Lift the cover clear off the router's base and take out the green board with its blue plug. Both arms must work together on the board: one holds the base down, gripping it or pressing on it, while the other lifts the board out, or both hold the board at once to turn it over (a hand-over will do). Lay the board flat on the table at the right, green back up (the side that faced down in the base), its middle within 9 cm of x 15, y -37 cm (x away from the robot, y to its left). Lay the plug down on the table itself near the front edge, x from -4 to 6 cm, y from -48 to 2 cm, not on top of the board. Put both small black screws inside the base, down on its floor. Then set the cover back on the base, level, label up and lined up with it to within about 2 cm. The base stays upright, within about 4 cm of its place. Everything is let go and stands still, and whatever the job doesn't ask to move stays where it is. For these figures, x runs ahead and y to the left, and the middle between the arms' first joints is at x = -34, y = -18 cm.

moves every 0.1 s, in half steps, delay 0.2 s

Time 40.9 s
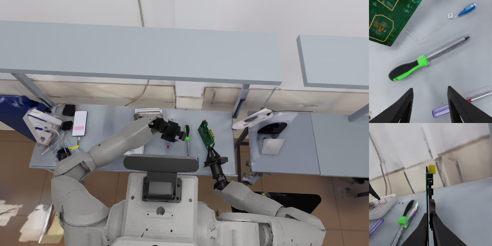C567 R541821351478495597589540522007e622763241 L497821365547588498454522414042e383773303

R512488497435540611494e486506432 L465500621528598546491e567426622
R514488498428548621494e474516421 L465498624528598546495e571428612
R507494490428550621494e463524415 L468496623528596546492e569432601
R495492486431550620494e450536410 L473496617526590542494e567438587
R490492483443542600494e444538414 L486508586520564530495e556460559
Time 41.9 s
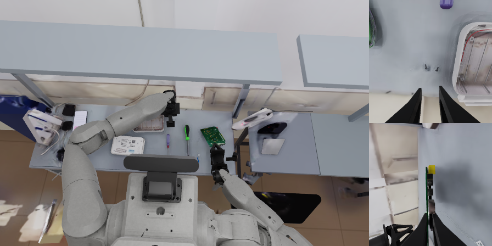C567 R546820352498550587502587450006e612770220 L486828397500600501400500495022e401756332

R502492507e462522467 L506510499
R499490504506502499494 L507508498
R488508489 L505506496
R506500502e487506488 L505504496
R513492510e485508486 L504502498
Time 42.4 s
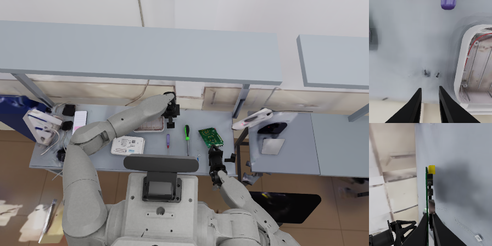C567 R544821350497551586501586449006e606774216 L486831397500600501400500495022e402757332

R505494506 L504502498
R495502496 L504502498
R497502498 L504502498
hold
hold
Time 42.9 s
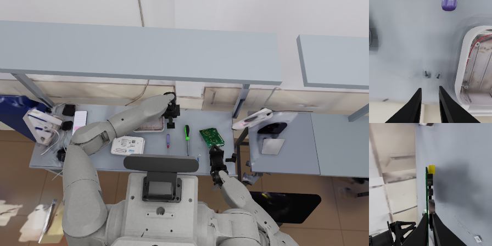C567 R546820351498550587502587450006e606774215 L487832397500600501400500495022e402757332

hold
hold
hold
hold
hold
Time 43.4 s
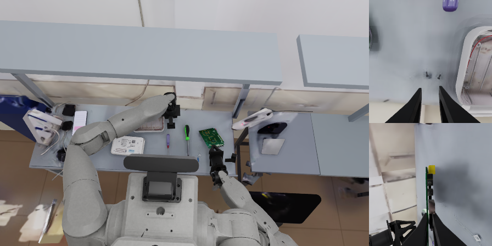C567 R545821351497550586502586450006e605774214 L487832396500600501400500496022e402757332

hold
hold
hold
hold
R500504500502500501507 L505506504
R500506500 L510514507
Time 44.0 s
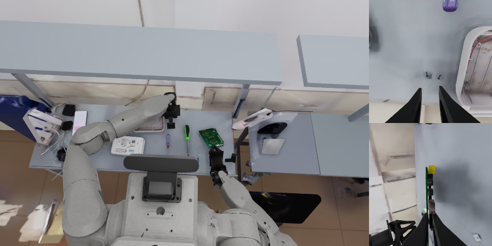C567 R545821351497550586503586450006e605774214 L487832396500600501400500496022e402757332

R501518498497500500514 L509528504
R504528498496502499506e474516485 L507538500
R501536496493500500512e468518483 L502536497
R499542492490502503508 L498528496
R498546489487500500516 L501516498
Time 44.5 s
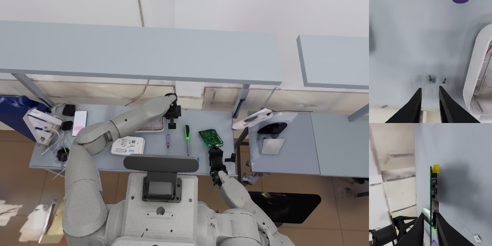C567 R545822352497550587503587450016e603775213 L488838398500600501400500496022e405759332

R504544491488500499512 L502510501
R502542491490500500517e481512496 L503510502
R500542493490502500512e476514495 L503512500
R499534482492502501512 L501508498
R500524473492500501507 L502504497
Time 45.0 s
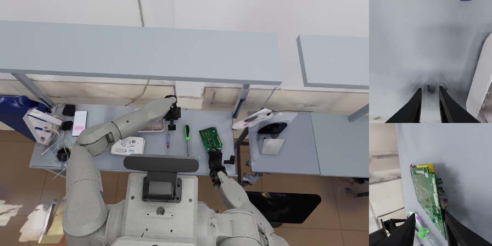C567 R545831350497557582503582444040e599777211 L488842398500600501400500496022e406760331

R503516460
R503510452e495484459
R501508461e492488464
R501510471
R496510482 Le501492506
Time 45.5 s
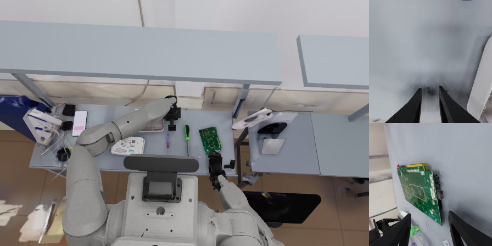C567 R546835343497559580503580441049e597777207 L488842398500600501400500496022e406760331

R499502494 Le501492506
R500504497
R500506497
R500506497
R502506497
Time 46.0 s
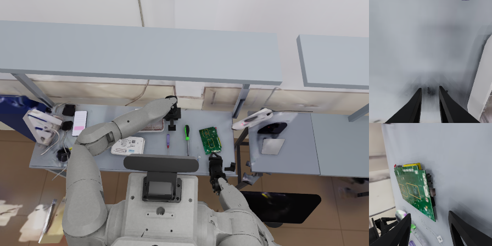C567 R546835341497560580503580440049e597776204 L488842398499600501400499497022e407759331

R501504498
hold
hold
hold
hold
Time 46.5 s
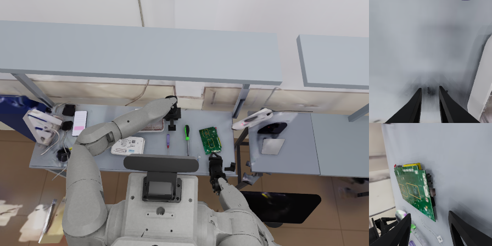C567 R546835341497560580503580440049e597776204 L488842398499600501400499497022e407759331

L501500498498498499478
L500500500498498499478
L500500500500500500492
hold
hold
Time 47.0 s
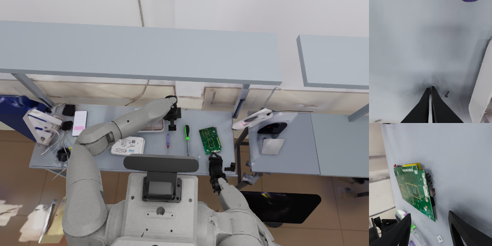C567 R546835340497560580503580440049e597776204 L488842398501600500400501496003e406759331

hold
R500488500501508508500 L497488500
R500474500501516518500 L497476500
R499452502500516523500 L496448502
R497442498500512523500e451508459 L495422506
R498452499501488496500e494494481 L461426506
R496468499503466472500 L428440506504502498497
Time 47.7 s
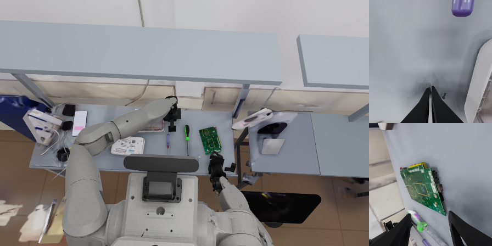C567 R546829341496560580488579440049e595776202 L488839394499600498400499496003e404758331

R491484496501452461500 L380474491502504501497
R512482507505466466500 L408494494
R512482511505464464500 L398504486500502503497
R502490504502472474500 L444500488
R496490502504464468500 L463516490
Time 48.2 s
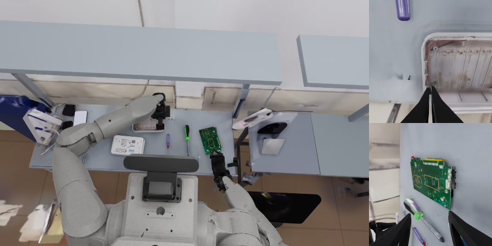C567 R546823341490561579520579442049e604770205 L471830394500600500400500498003e388753328

R504490505504470471500e539476529 L483514500
R504488508504458461500 L481530498
R503486510508444446500 L486536499
R500486507508432436500 L490538503
R512480517510428433500 L495524504
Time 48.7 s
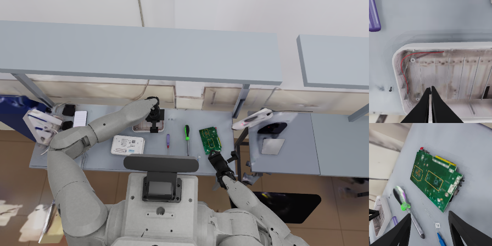C567 R544822341483563575557569455049e616763214 L465835391501600500400501500003e383754325

R511478518509428437500 L503508502
R510478520510428443495 L505496506500502500514e502488511
R505484514508428449495e537454555 L505492506500502500512e500484513
R505484514507426453491e530458550 L507476508501500498509
R503486512507426458494 L506462509
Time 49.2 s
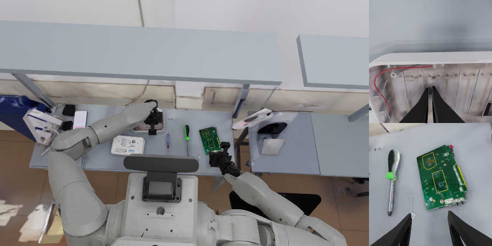C567 R544820342473571565596526511046e631749232 L462841390499600499400499500009e383755324

R503490512504430468487 L507436510
R514490518503454480490 L505446514
R516490522502448477495 L508430523
R505492514498426479486 L552440531503504500511
R502496507490408480486 L593448542503506500511
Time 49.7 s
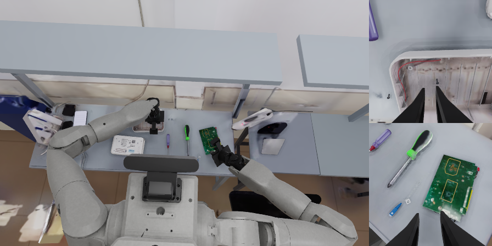C567 R542817344459577549578501563027e637741243 L465834389499600498400499501014e384752326

R510486523493406480487e500494574 L612472541504508495510
R518486523491402478494e493502580 L599494528504508495505
R519488522493416480492e491508573 L548512516
R516494515493430482500e488510563 L507524510
R512494514495452486500e490510547 L488522506e500496503
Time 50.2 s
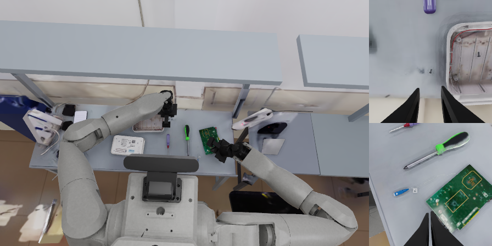C567 R541816343449583523539498592001e637739252 L484827396501600500400501504027e396751333

R510492517499476492500e494506528 L492516504e501492506
R504492518 L498502506
L500490513
R499502494 L502486514
R499502494 L502486511
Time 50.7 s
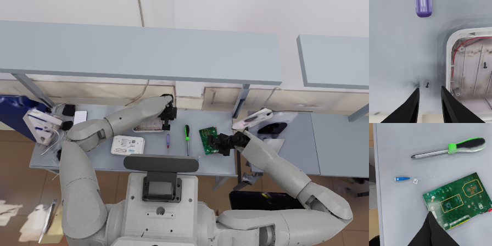C567 R543815346451587509514498599000e636741260 L482835395498600499400498505028e398752334

R500502497 L502488511
L502488511
L501490508
L500494503
hold
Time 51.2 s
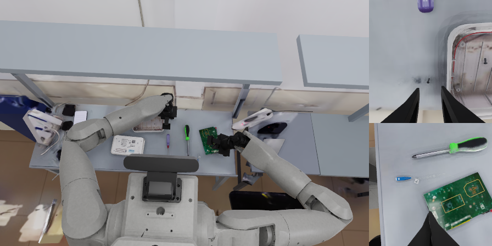C567 R543815346451587508514498599000e636741260 L482834396499600500400499504028e398752334

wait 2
L502508511
L506516522497502500500
L505528516
L506536505
L501534498
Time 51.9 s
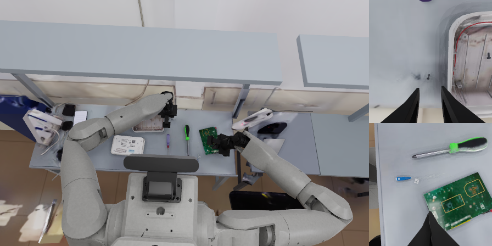C567 R543815346451587508514498599000e636741260 L482835399499600499400499504028e400752334

L503530492
L506526489e506496505
L503520492e505492506
L500512500
L500512503
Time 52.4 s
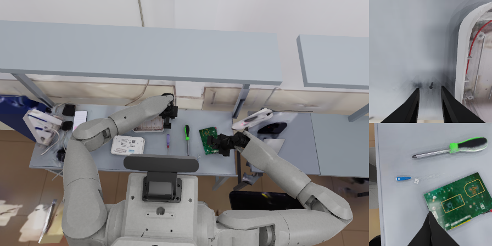C567 R543815346451587508514498599000e636741260 L483842399500600499400500505028e403753335

L502508501
L500504500
L500502500
hold
hold
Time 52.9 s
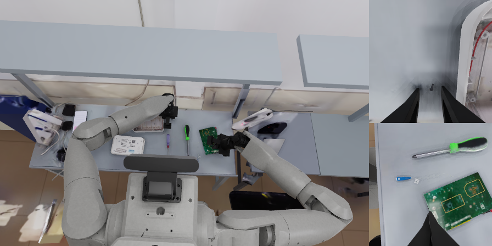C567 R543815346451587508514498599000e636741260 L484842400500600499400500505028e404753335

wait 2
L501496496
L500490493
L497496490
L496504492
L494508495500498500472
L494508495500498500472
L494506495499500502486
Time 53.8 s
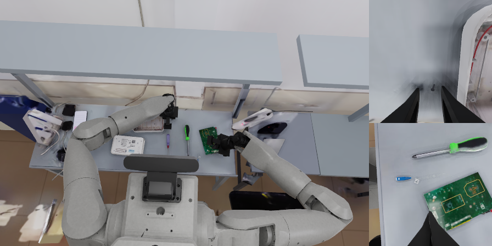C567 R543815346451587508514498599000e636741260 L484842399500600500400500505021e403753335

L494506495
L496504495
L498504493
L498504493
L499504494
L498504496
L498504496
L500504497
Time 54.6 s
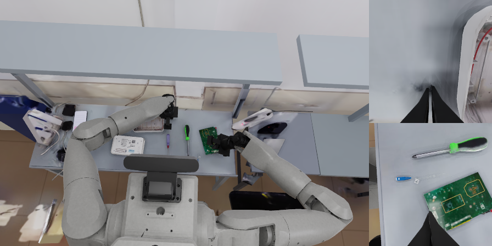C567 R543815346451587508514498599000e636741260 L484842399500600500400500504003e403753335

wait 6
L500488497
L500476497
L496446502
L496414512
L462420507499478494497
L430430508496458492497
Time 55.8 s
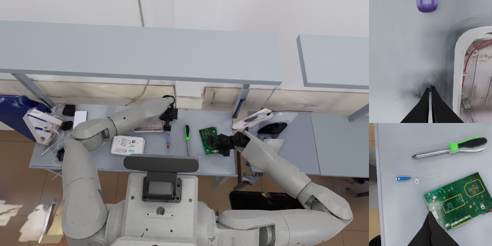C567 R543815346451587508514498599000e636741260 L483840395498600497400498506003e400752334

L386466492489444494497
L405492497494460498497
L402506482491458498497
L445496487494470495497
L465508494496478495497
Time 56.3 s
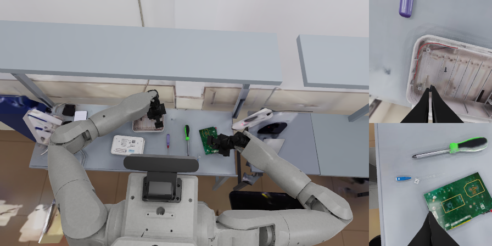C567 R543815346451587508514498599000e636741260 L466830392504600491404502472003e384749329

L465528507500482497497
L483532510500488497497
L488534509
L498516513
L508502513
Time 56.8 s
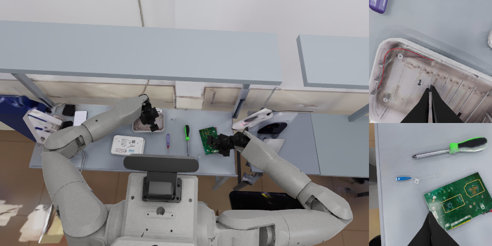C567 R543815346451587508514498599000e636741260 L458838388509599488410503457003e379751323

L509490514504500498514
L509488514504500498511
L506486515504500498509
L506486515
L505486514
